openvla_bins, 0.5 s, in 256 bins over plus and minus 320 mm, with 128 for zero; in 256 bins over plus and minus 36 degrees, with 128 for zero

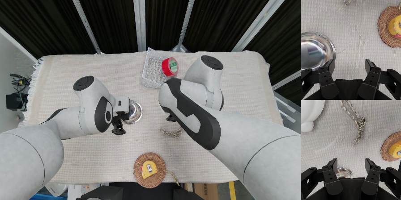R 88 56 728, -27 50 83, -11 84 -54, 56. L -125 117 760, 24 52 82, 3 84 -54, 61. Camera 859, -1 -36 -93

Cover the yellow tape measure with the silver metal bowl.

92 122 157 119 115 137 152 106 96 148 118 156 147 150
